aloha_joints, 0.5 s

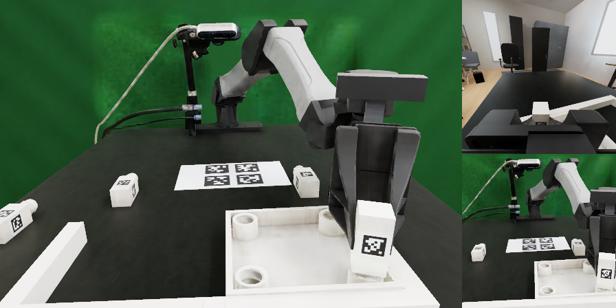R joints 18 158 120 36 36 -1, 699 123 64, 95 -31 -3, -31 -95 3, 27. Camera 982 -15 251, -95 2 -31, 3 100 -3
[0.317, 2.751, 2.087, 0.624, 0.635, -0.010, 0.36]

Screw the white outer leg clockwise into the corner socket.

[0.366, 2.966, 2.528, 0.396, 0.947, 0.009, 0.19]
